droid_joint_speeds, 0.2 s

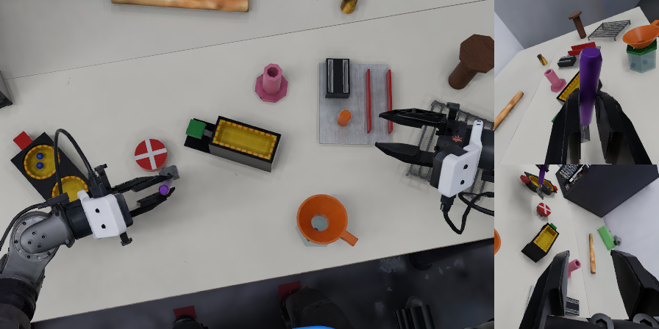R joints -16 -64 -10 8 35 -29 71, 287 -183 224, 45 86 -24, 68 -15 72, 33. L joints -65 75 -95 18 -68 -55 -45, 293 105 150, 24 -95 -21, -91 -15 -38, 13. Camera 77 36 958, 26 -5 -96, -20 -98 0

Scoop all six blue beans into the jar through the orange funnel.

[0.00, 0.00, 0.00, 0.00, 0.00, 0.00, 0.00, 0.58, 0.35, 0.09, 0.03, 0.34, -0.87, 0.26, 0.01, 1.00]
